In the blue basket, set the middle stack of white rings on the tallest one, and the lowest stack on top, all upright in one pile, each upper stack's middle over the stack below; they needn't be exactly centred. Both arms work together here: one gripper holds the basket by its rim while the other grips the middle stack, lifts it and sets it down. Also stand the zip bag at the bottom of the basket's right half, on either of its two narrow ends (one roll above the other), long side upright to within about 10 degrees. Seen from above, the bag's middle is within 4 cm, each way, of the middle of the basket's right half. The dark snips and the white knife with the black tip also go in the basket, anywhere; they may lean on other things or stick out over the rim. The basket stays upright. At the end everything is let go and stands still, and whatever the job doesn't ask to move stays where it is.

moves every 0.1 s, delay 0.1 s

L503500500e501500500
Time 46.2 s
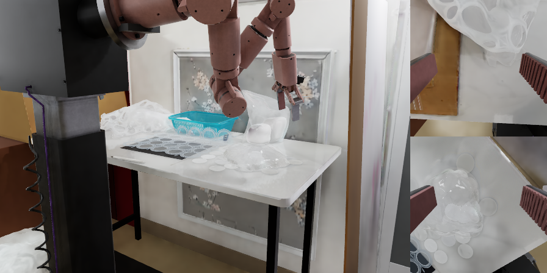C514 R564551500519595525524521405082e513525482 L379554623514596524586500448082e335528596

R500502497 L512502500499500499500e506500500
R500502496 L524504501498500497500e512499500
R500502498 L536505501497501496500e517498500
R500502498 L546505501497501496500e523496501
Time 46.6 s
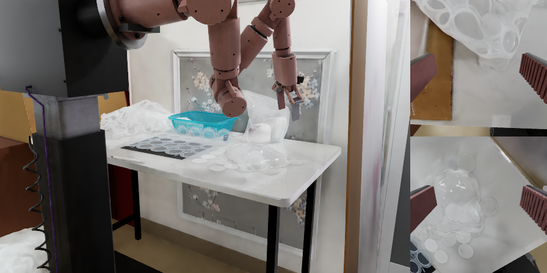C514 R564551500519595525524521405082e513525482 L386555624516596522585498448082e338527597

R500501498 L554504501497501496500e528494501
L561504501498502495500e531492501
L567503501499502495500e534489500
L569502500500503496500e537486500
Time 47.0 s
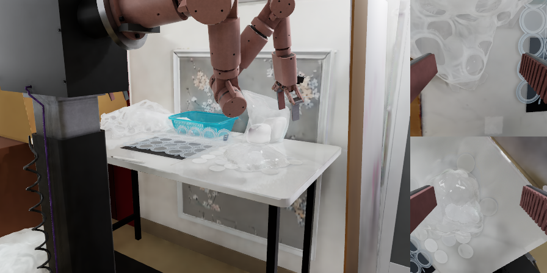C514 R564551500519595525524521405082e513525482 L409557626523595519584491446082e349524597

L571501500501503496500e538484498
L572500500502504496500e538482497
L570498499504504497500e538479496
L567495499506504497500e537478494
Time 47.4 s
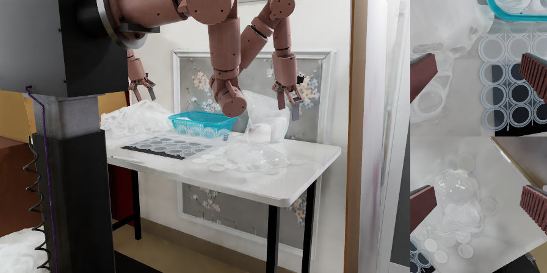C514 R564551500519595525524521405082e513525482 L440557627529593520580488442082e365517597

L563493499508505497500e535477492
L559491499508505497500e532477491
L554489500509504498500e530476490
L547488501509504498500e526477490
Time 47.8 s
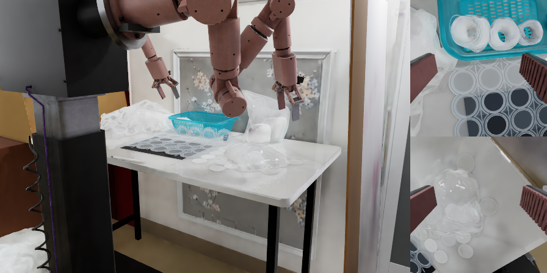C514 R564551500519595525524521405082e513525482 L465554628535589529576492435082e378507594

L540487501509504498500e522480490
L533488501508504498500e518483490
L527489500507504498500e514486491
L519492500505502499500e511489493
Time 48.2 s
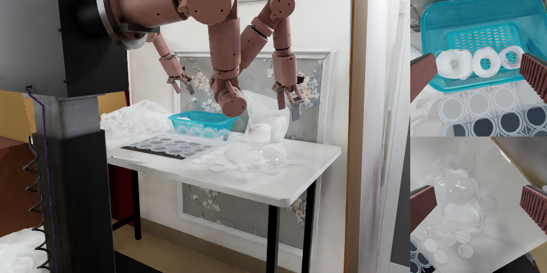C514 R564551500519595525524521405082e513525482 L481549630539584538572498431082e387499591

L511495499e507493495
L505498497e503498497
L502501497
L501502497
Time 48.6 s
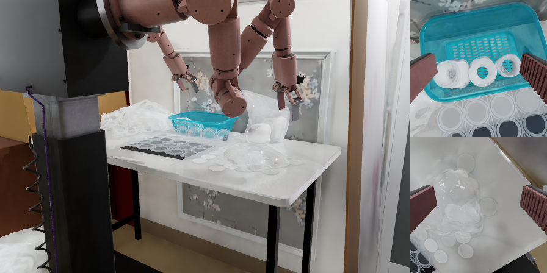C514 R564551500519595525524521405082e513525482 L485547630540582541571500430082e390496589

L501501497
L501501497
L501501497
L500501498
hold
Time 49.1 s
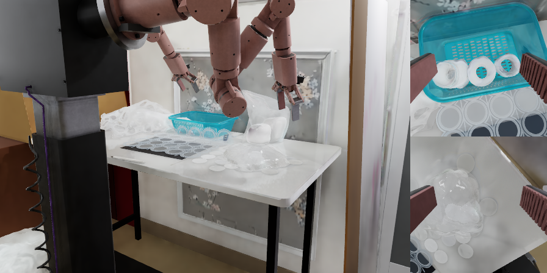C514 R564551500519595525524521405082e513525482 L485547630540582541571500430082e390496589

hold
R500501502e499500500
R503503508500497499500e496500501
R507505518500493497500e492499502
R508507529501491496500e488498503
R506509540502489496500e485497503
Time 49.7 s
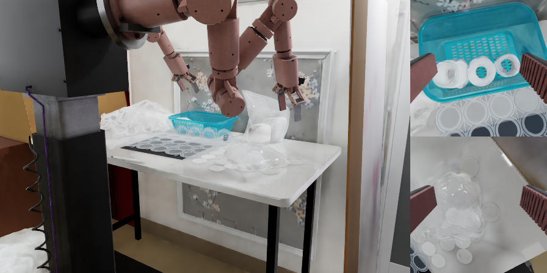C514 R566553505520594526530519407082e510525483 L485547630540582541571500430082e390496589

R503510552504487496500e483496503
R497511563505486495500e481496503
R489510572507485495500e478495503
R479509579509485496500e478494503
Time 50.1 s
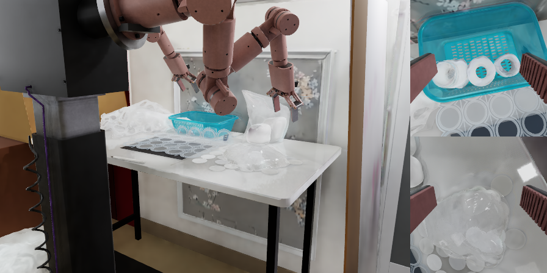C514 R568557525522591534546521414082e504524484 L485547630540582541571500430082e390496589

R468507583511485498500e478493503
R458504583512486499500e479493502
R451501580512488500500e479493501
R446498573512489501500e480493501
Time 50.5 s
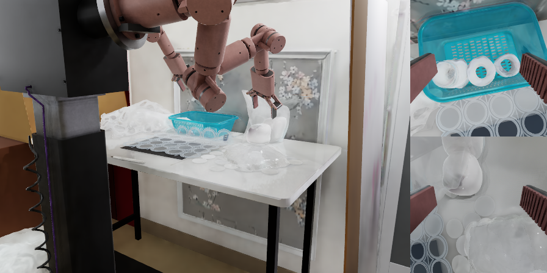C514 R554559564516582555566533432082e494521485 L485547630540582541571500430082e390496589

R445496564512491502500e482493500
R448495552510493503500e484494500
R454495540508494503500e488495500
R465495529506496502500e491496500
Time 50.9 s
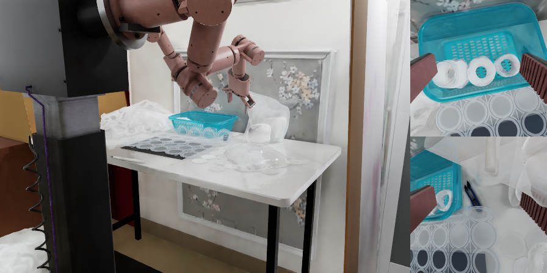C514 R534558587507573568572543445082e487518485 L485547630540582541571500430082e390496589

R479498516503498501500e495498500
R492499505e498499500
hold
hold
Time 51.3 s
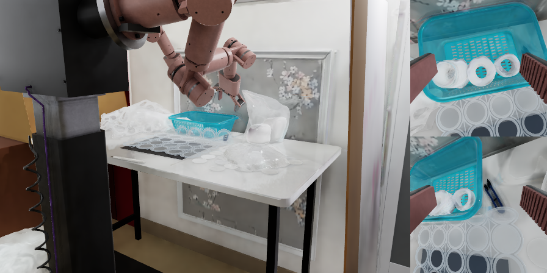C514 R525557595503569572573548451082e485517485 L485547630540582541571500430082e390496589

hold
hold
R500500500500500500461 L500500500501501500491
R500501500500500500461 L500500500501501500491
R500500500500500500471 L500501501500500500493
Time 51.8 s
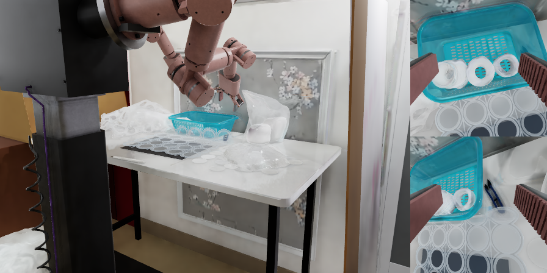C514 R524557595503569572573548451063e485517485 L486547629541582541571500429077e390496589

R500500500500500500490
hold
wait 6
R501501502e502500501
R501505507e505499502
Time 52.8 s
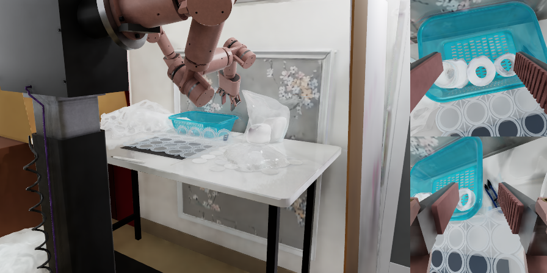C514 R524557595503569572573548451042e485517485 L485547630540582541571500429073e390496589

R501510512e507498504
R502514516500499499500e511497505
R502518520e514496507
R502520521e516495508
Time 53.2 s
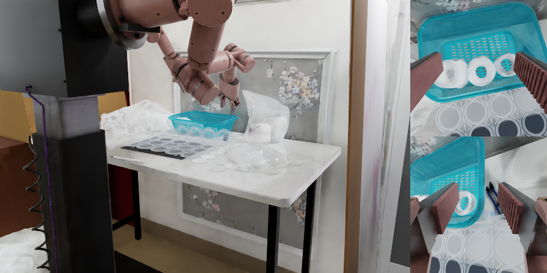C514 R525562601503569572574547451042e488516486 L485547630540582541571500429073e390496589

R501521521e518493508
R501522520e519492509
R501522517e519491509
R501520515e519491508
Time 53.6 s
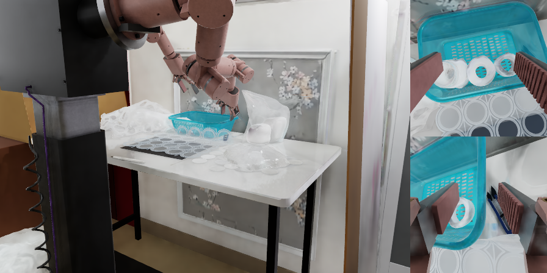C514 R525571610503569572574547452042e495513490 L485547630540582541571500429073e390496589

R500518512e518491507
R500516508e515491506
R500512506500501501500e513492505
R500508504e510494504
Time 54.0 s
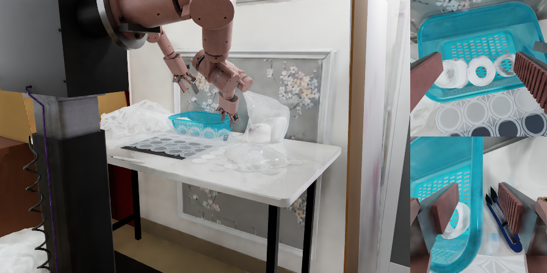C514 R525578614503569572573547451042e501510492 L485547630540582541571500429073e390496589

R501505502e506496503
R500502501e503497501
hold
hold
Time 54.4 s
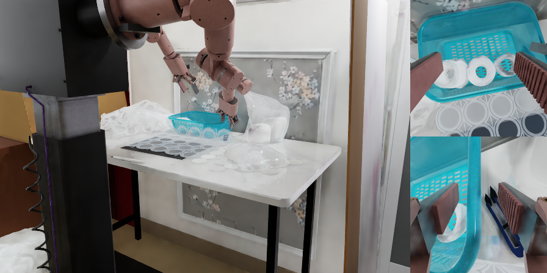C514 R525580615503569572572548451042e504509493 L485547630540582541571500429073e390496589

hold
hold
R500500500500500500460
R500500500500500500460
R500500500500500500471
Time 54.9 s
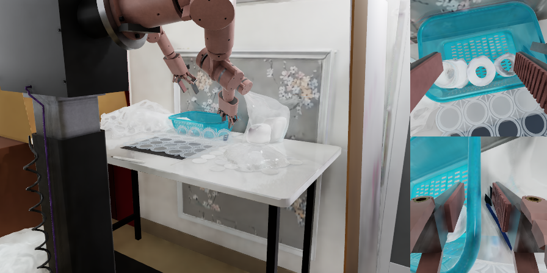C514 R525580615503569572572548451030e504509493 L485547630540582541571500429073e390496589

R500500500500500500489
R500500500500500500489
R500500500500500500489
hold
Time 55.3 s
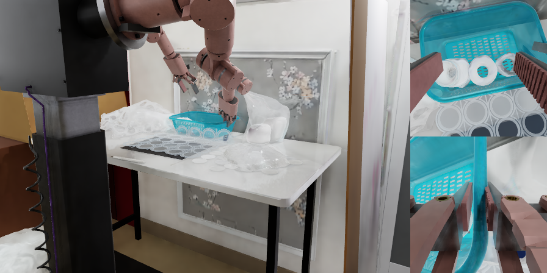C514 R525580616503569572573548451013e504509493 L485547630540582541571500429073e390496589

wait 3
R497500497500503500490
R495500495500506500490
R493500494500506501490
R494500495500505501490
R495500496500505500490
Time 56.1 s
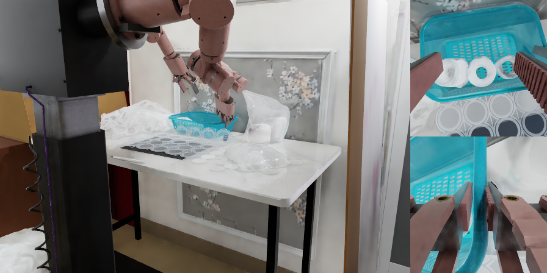C514 R523580614507569572570547447012e498511492 L485547630540582541571500429073e390496589

R495500496500505501490
R495500497500504501490
R497500497500504501490
R496500497501504501490e494506495
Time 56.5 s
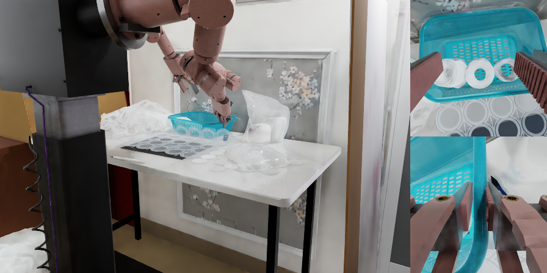C514 R521580612512570571567547443012e492511491 L485547630540582541571500429073e390496589

R497500497501504501490e496507495
R498501497500504501490
R498500498500504501490
R497499498500503501490
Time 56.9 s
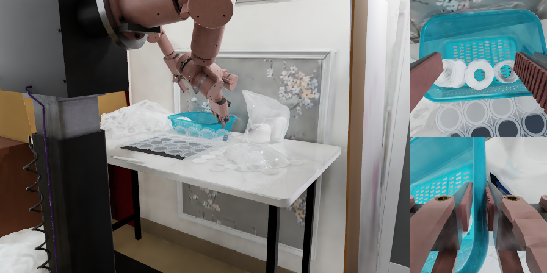C514 R519580611515569571565547440013e490513489 L485547630540582541571500429073e390496589

R498499498
R498500499501503501490e502506496
R499500499500503501490e503506496
R500501498
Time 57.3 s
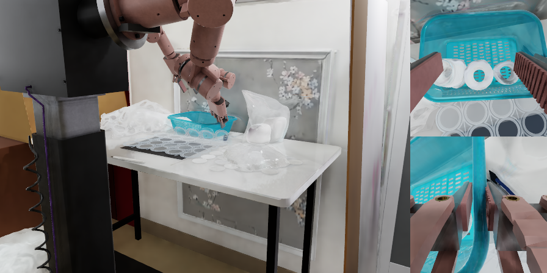C514 R519580610517569570563547438013e489514488 L485547630540582541571500429073e390496589

R499500498501503501490
R498500498501503501490
R498500498
R499500499500503501490
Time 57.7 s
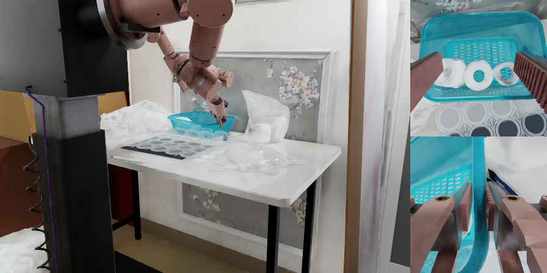C514 R518580609519569570562547437013e488514488 L485547630540582541571500429073e390496589

R499500499500503501490
R498500499500503501490e505506497
R498500498e506508496
hold
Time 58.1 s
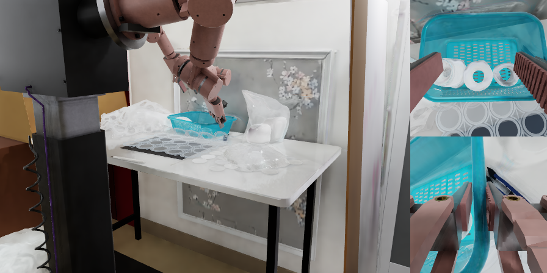C514 R517580609521570569559547435013e488515487 L485547630540582541571500429073e390496589

hold
hold
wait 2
L502508499500502500500e499504500
L507530499500506500500e495513499
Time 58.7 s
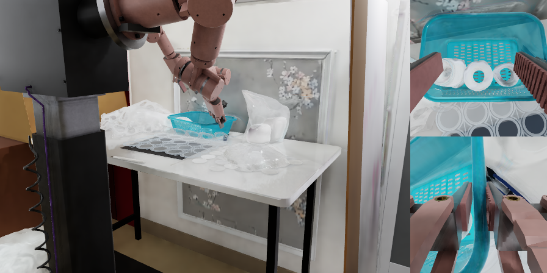C514 R517580609521570569559547435013e489515487 L486547629541582541570500429073e389497589

L509553498500510500500e491522498
L506565496501511500500e488528497
L503561494501510499500e488527496
L499542495500507500500e491518497
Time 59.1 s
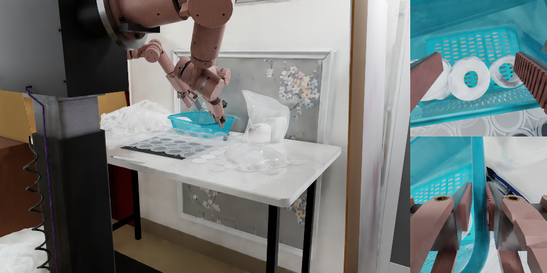C514 R517580609521570569559547435013e489515487 L490568628548581535559500419073e387504588

L497518498e496507499
L500503500
hold
hold
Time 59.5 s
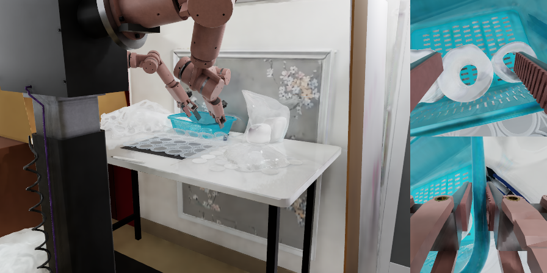C514 R517580609521570569559547435013e489515487 L489576628549581533556501417073e385508587

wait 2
L500505500e500502499
L500514502e501503496
L499516502500499500500e502502496
L499509500e501501498
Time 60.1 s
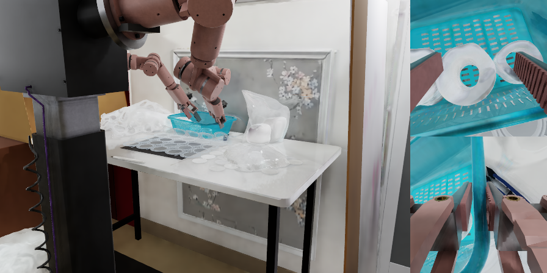C514 R517580609521570569559547434013e489515487 L489579629549581533556501417073e385509587

L500502500
hold
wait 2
L498500503e498500502
L494500509e495501505
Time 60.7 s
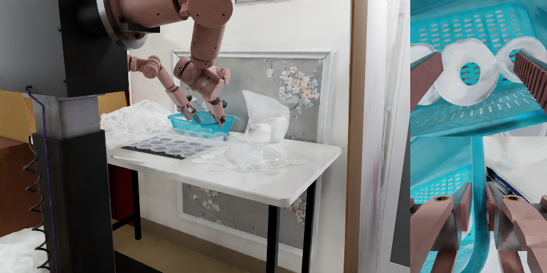C514 R517580609521570569559547434013e489515487 L489580628548581534556501417073e385509586

L493500510e495501505
L496501505e497501503
hold
hold
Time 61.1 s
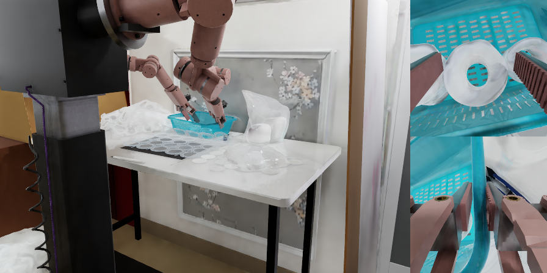C514 R517580609521569569559547434013e489515487 L488580631549581534556501417073e384509588

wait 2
L500505501e501500498
L500515500e503502495
L500518500e503503495
L499511500e502501497
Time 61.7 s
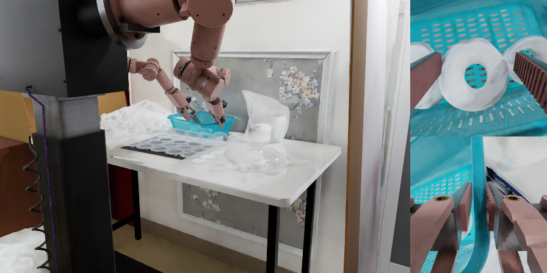C514 R517580609521570569559547434014e489515487 L489583631550580533556500417073e384510587

L499502500
hold
hold
hold
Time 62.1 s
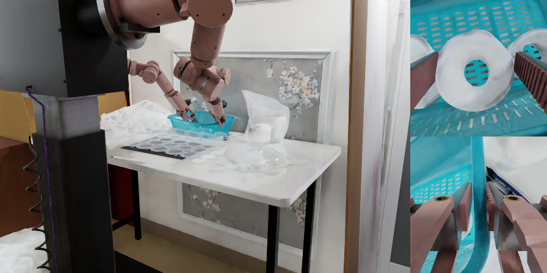C514 R517580609521569569559547434014e489515487 L488585631549581533556500417073e384510586

hold
L500500500500500500478
L500500500500500500478
L500500500500500500486
